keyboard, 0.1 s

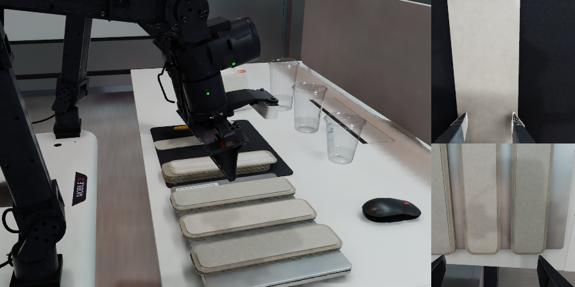R 10 315 649, 23 97 7, 27 0 -96, 80. L -45 456 1094, 23 97 7, 33 -1 -94, 40. Camera 475, 0 40 92, 100 0 0

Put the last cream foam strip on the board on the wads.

R> x1
